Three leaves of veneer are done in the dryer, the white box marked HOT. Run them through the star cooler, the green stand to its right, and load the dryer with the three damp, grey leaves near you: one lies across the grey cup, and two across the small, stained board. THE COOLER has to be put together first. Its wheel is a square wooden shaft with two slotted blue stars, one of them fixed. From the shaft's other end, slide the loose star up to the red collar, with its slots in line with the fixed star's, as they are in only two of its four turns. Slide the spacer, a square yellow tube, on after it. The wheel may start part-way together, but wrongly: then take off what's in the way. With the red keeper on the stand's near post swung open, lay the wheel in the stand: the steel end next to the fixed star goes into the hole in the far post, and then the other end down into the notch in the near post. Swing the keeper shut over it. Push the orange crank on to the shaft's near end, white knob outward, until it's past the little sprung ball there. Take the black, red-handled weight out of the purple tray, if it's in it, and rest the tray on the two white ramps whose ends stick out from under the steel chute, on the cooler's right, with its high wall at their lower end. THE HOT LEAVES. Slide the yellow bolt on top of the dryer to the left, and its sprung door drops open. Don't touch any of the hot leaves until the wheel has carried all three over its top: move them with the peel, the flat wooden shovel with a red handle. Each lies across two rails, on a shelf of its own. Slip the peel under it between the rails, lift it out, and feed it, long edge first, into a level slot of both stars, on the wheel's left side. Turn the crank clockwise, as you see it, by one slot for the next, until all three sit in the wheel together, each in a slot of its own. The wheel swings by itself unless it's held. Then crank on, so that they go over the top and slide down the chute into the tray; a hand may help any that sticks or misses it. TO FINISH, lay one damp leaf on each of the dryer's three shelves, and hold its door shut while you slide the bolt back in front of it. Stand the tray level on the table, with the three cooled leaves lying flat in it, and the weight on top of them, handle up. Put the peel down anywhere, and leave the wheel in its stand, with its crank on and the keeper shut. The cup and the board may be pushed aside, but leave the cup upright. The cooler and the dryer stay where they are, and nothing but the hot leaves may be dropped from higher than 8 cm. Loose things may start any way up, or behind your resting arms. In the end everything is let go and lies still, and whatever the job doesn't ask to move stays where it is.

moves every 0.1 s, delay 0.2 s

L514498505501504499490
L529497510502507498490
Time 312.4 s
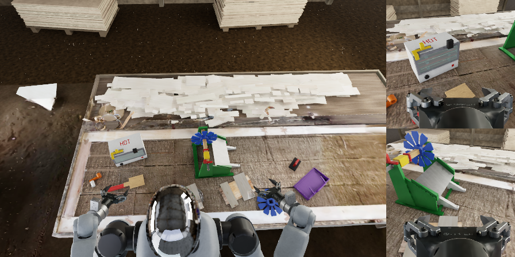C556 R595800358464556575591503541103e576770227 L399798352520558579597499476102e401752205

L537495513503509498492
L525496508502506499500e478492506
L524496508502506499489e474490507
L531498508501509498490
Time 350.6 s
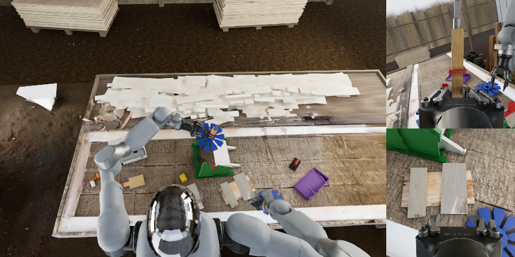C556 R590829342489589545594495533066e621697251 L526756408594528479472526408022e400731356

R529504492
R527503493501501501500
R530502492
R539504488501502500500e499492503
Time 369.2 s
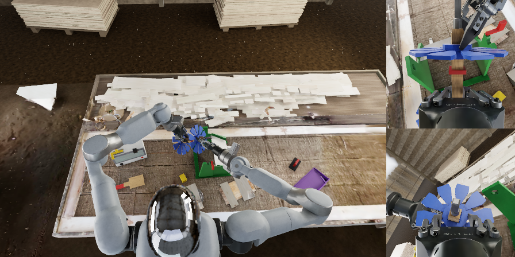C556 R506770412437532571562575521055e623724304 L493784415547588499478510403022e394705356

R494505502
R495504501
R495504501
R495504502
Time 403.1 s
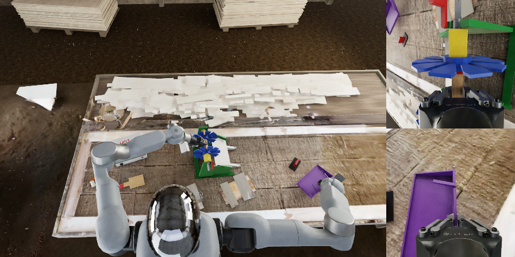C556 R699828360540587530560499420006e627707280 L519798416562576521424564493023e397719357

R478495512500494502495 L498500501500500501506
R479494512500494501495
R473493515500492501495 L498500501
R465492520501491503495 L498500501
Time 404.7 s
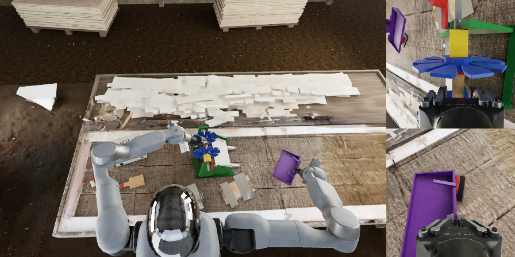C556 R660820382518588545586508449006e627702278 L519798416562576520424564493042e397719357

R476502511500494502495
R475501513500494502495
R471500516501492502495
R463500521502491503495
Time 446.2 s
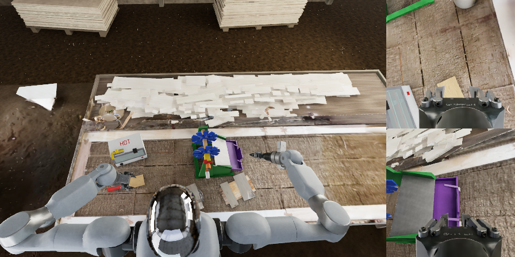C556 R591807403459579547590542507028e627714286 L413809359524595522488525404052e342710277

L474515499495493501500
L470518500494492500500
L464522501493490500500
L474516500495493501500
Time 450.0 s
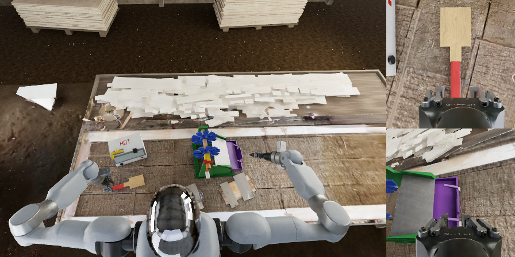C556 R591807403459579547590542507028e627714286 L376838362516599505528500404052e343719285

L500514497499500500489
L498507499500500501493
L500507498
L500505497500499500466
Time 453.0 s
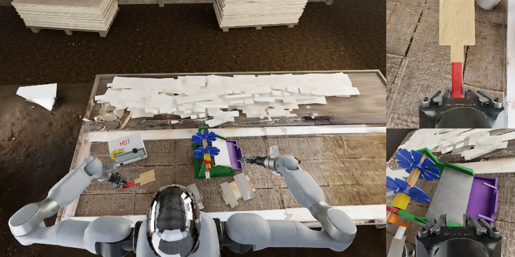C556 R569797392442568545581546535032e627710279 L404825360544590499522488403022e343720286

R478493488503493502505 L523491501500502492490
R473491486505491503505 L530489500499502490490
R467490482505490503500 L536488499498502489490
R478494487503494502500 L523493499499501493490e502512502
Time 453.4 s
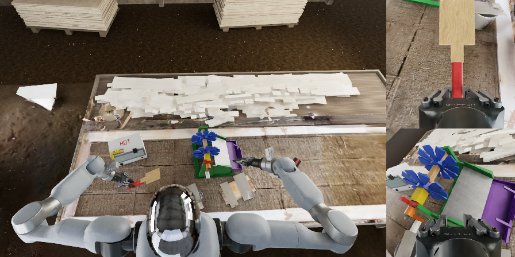C556 R559793387435563542575546547034e627710277 L415821360555583496518484403022e344722288

R478494488503493502500 L522493499500501492490e502513501
R473493485504491503500 L530490498499502490490
R466492482505490504500 L537488498498503488490
R476495487503493503500 L524492500499502492490
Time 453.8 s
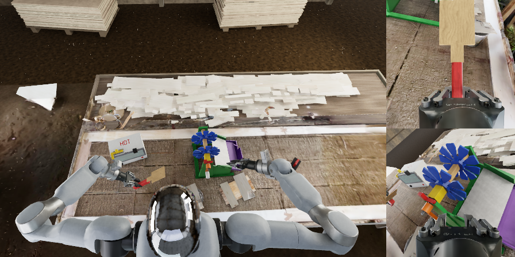C556 R551791383430560539569545556036e627709276 L424818359564577494515480403022e345725289

R476496487503493502505 L522493500499501493490
R471495486505491502505 L529490499499501491490
R464494481505489504500 L537488498498502488490
R475496487503492503500 L524492498499502492490
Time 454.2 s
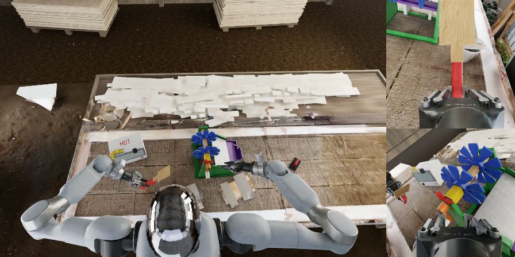C556 R540788377423554534560543567039e627709277 L437813359574567490509476403022e346730292

R476498487503493502500 L523492499499501493490
R471496485505491503500 L529490499499501490490
R464496481505489504500 L537488498499502488490
R476498487503493503500 L523493499499501493490e507518504
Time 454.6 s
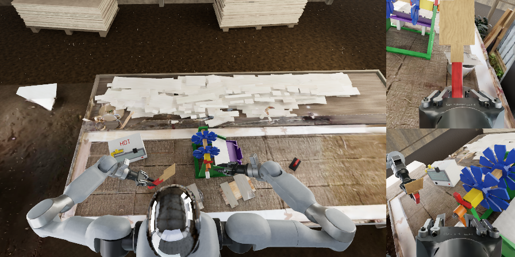C556 R529786372417549528550541577041e627711280 L448809358582556487503473404022e348735294

R476498487503493502505 L523492500499501493490e508519504
R471498485505491503505 L530490499498502490490
R464496481505489504500 L537487498498503488490
R476498486503492502500 L522493500499501492490
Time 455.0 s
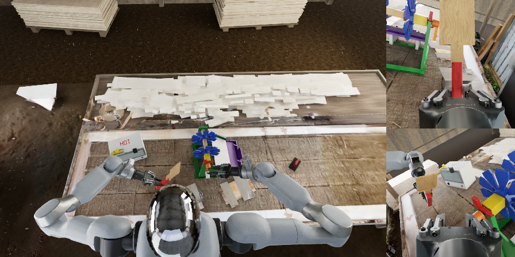C556 R519785367413545521539537584043e627713283 L459805357588545484498471404022e351741297

R476497487503492502500e498514509 L522493499499501492490
R471497485505491503500e498518512 L529491499498501490490
R466497482505490504500 L535488497498502489490
R476497487503493503500 L523493498499501493490
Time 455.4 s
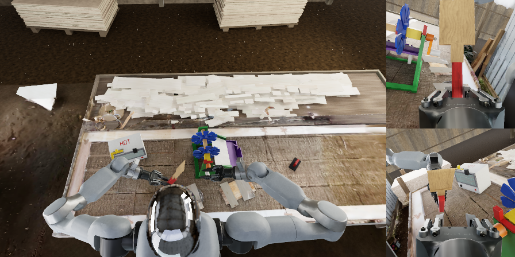C556 R509784362410541513528533590045e626716288 L470801356593533481492470405022e355748300

R488497494501497502500 L518494499499501494490
R497499498 L518494500499501494490
L518494499499501494490
L514496498499501495490
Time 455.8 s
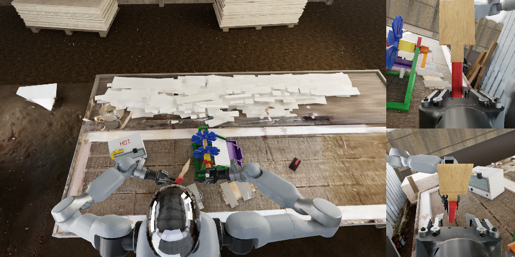C556 R501783358408538507520530593045e626720292 L480797356595522479486470406022e359754303

L511498499499501496490
L509498499500500497490
L507498499500500497490
L507498499
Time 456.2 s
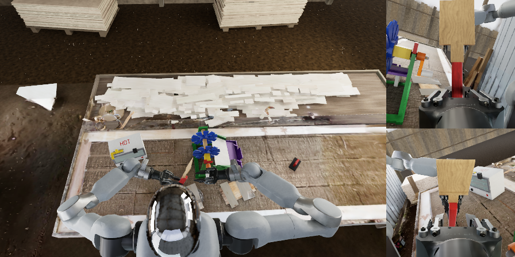C556 R501783358408537507520530593045e626720292 L485796355596517478483470406022e362757305

L507497500499500498490
L507498500499500498490
L507499500500500498490
L505500500
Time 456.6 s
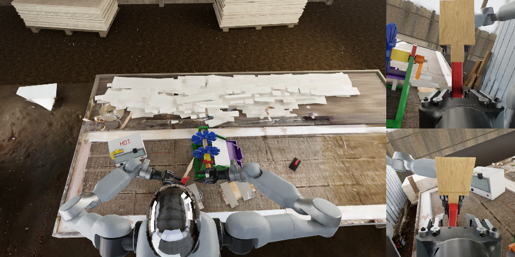C556 R501783358407537507519530593045e626720292 L487795355596513477482470406022e363759305

L502500500
hold
hold
hold
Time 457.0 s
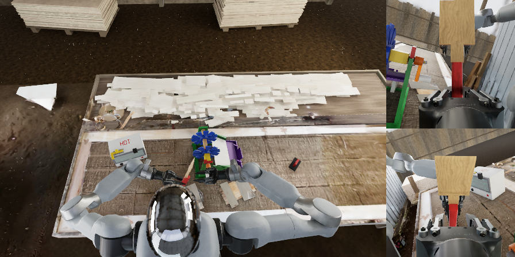C556 R501783358407537507519530593045e625721292 L489794355597512477482470406022e364760305

R490503500
R482506500500499500500
R481505498
R485505499
R488505500
R489505499
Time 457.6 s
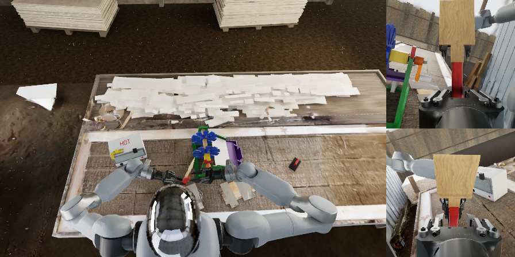C556 R496785358407537507519530594045e625724295 L489794355597512477482470406022e364760305

R492504499
R494503499
R495503499
R494503499
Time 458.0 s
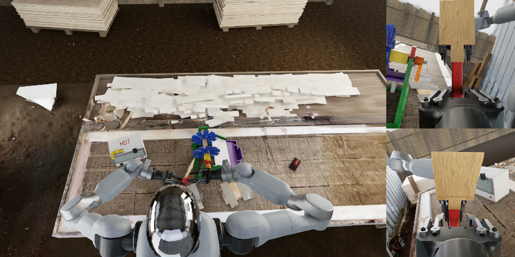C556 R491786358407537506518530594045e623726299 L489794355597512477482470406022e364760305

R494503499
R494503499
R496503499
R498502498500499500460
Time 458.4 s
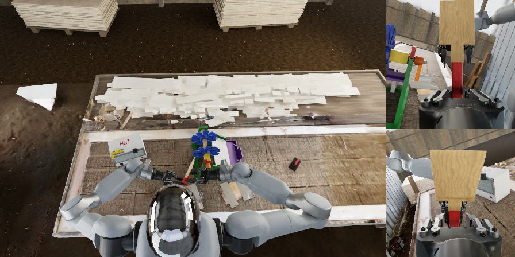C556 R489787359407537506518530594045e623728300 L489794355597512477482470406022e364760305

R500502499500499500460
R501501500500500500465
R500501500500500500479
R500501500500500500479
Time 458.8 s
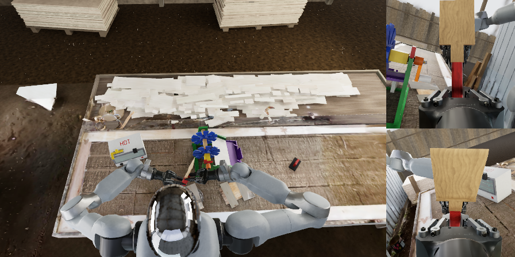C556 R488787358407537506518530594022e622728301 L489794355597512477482470406022e364760305

R500501500500500500479
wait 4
L500500500500500499528
L500500500500500499528
L500500500500501500524
L500501500500501501508
hold
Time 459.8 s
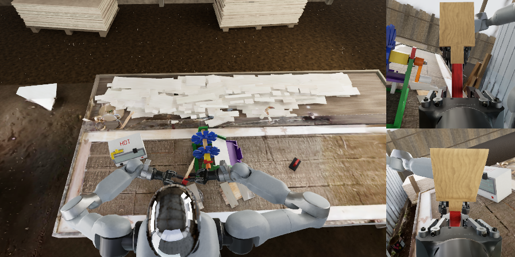C556 R488788358407537506517530594022e622729301 L489794355597511477481470406044e364760305

hold
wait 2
L489500502
L480498504
L477498507
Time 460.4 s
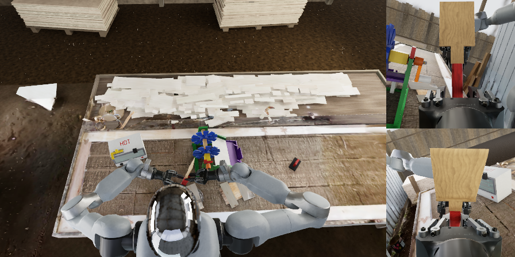C556 R488788358407537506517530594022e622729301 L488794355597512476481470407048e364760306

L487498505
L490499504
L489498503
L488499505
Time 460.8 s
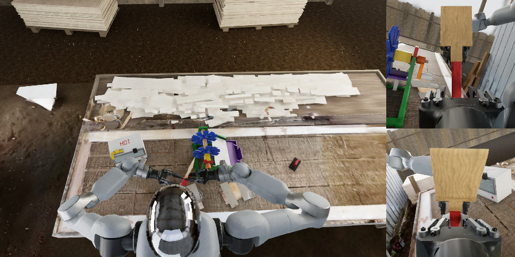C556 R488788358407537506517530594022e622729301 L482794356596512476481470407048e362758305

L490498504
L491498503
L492498503
L492499503
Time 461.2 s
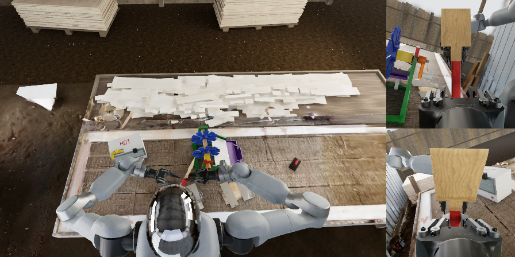C556 R488788358407537506517530594022e622729301 L479793357596512476481470407048e361757304

L492499503
L494499503e495491502
L497499502e496492503
L498501501
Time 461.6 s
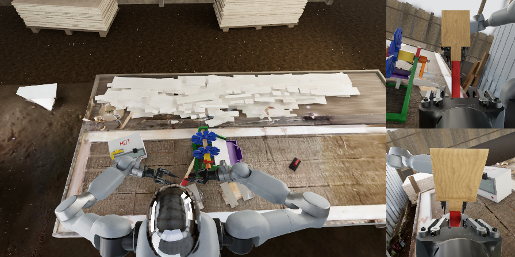C556 R488788358407537506518530594022e622729301 L476793358596512476481470407048e361756304

hold
hold
hold
L486501508501499504495
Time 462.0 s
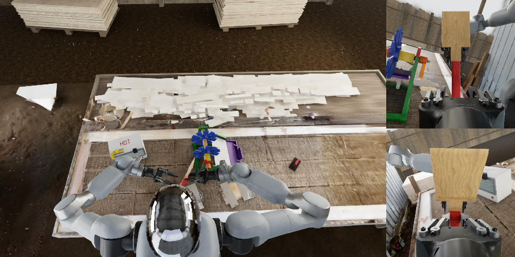C556 R488788358407537506518530594022e622729301 L476793358596512476481470407048e360754305

L473502515503499509495
L466501520504499512500
L479499513502500507500
L479500513502500507494
L473503515503500510494
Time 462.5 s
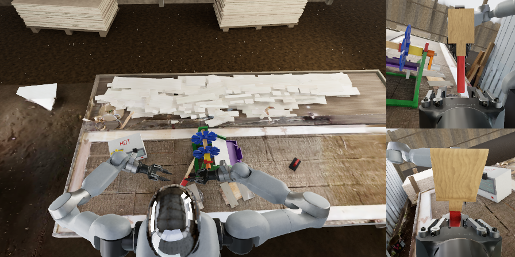C556 R488788358407537506518530594022e622729301 L467794363595523478485471405044e357749305

L466500520504499512500
L479500513502500507500
L479500513502500507494
L473503515503500510494e496484506
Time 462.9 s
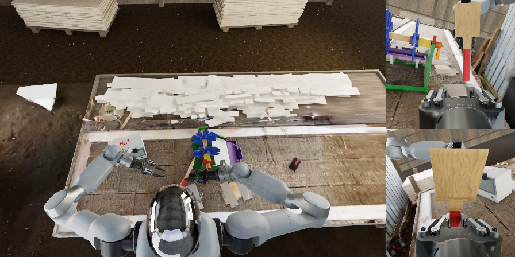C556 R488788358407537506518530594022e622729301 L456794369591536479489473404039e355744307

L467500520504499511500e494481506
L478501512502500507500
L479502511502500507494
L473503514503500510494
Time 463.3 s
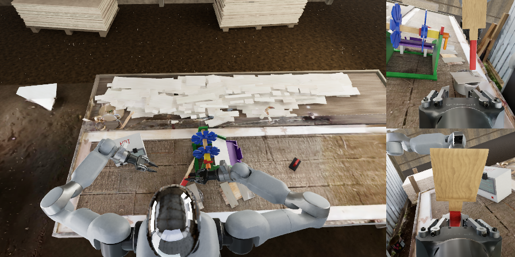C556 R488788358407537506518530594022e622729301 L446795375586548481492476403033e354739309

L467500520504499511500
L478500513502499507500
L478501512501499507494e498486506
L472503514502500510494e499483508
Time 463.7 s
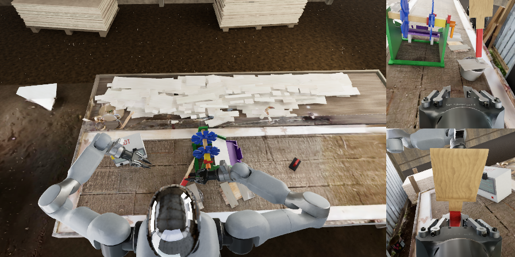C556 R488788358407537506518530594022e622729301 L436795381579559484495480402028e353735311

L466501520504500512500
L479500512502500507500
L480500512502500507494
L473503514503500510494
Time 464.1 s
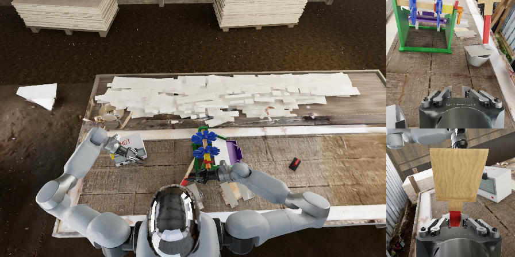C556 R488788358407537506518530594022e622729301 L426796387570570486498483401022e353730313

L468500519504499511500
L480500512502499507500e500485507
L481500512501500507494e501484508
L472503515502500510494
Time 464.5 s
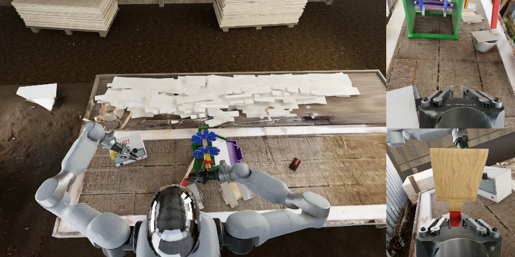C556 R488788358407537506518530594022e622729301 L416797393561579490500487401017e353727315

L467501519504500511500
L480501511502500507500
L480500512502500507500
L473502515503500510500e503486508
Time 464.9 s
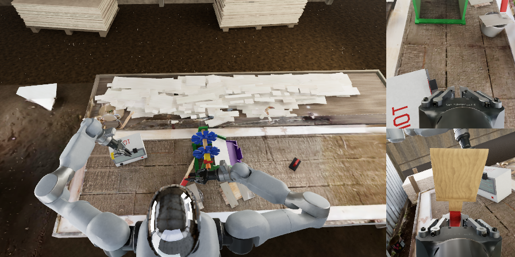C556 R488788358407537506518530594022e622729301 L406797398550586493502491400012e354723318

L470500518503500510500e503484509
L479500512502500507500
L484502510502500506489
L484502509502500506489
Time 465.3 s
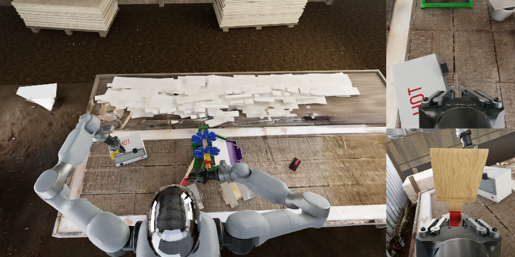C556 R488788358407537506518530594022e622729301 L397798404540591496502495400012e355719320

L485500509502500506495
L488500508501500505500e502487505
L491500507501500503500e502486505
L491500505501500503500
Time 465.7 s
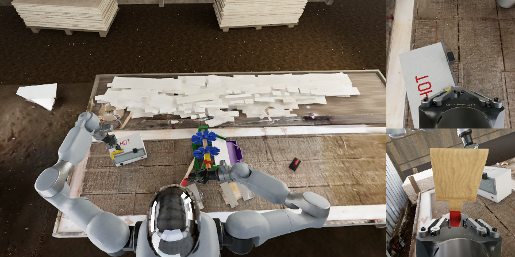C556 R488788358407537506518530594022e622729301 L389799407532595499503497400000e355717322

L492501503
L494501504501500502500
L495500504501500503500
L496500504e502489504
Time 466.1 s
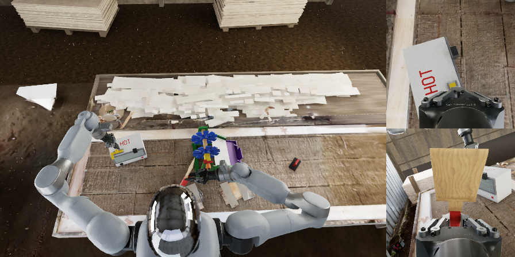C556 R488788358407537506518530594022e622729301 L386799409529596500503499400000e356714323

L497500504500500502500e502488504
L496500502
hold
hold
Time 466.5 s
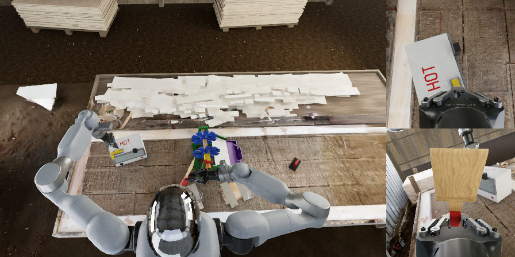C556 R488788358407537506518530594022e622729301 L384799411526597500503499400000e357711324

hold
L504511500
L507519500
L506518497
L498511496
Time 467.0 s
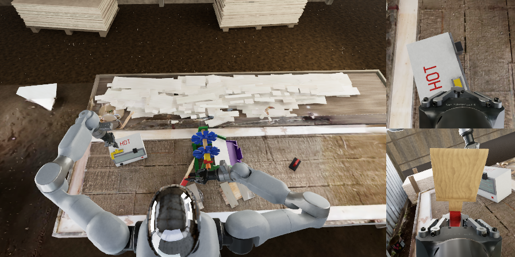C556 R488788358407537506518530594022e622729301 L385801411525597501504500400000e357711325

L492508496
L492506495
L491504495e498493497
L491502495e498491497
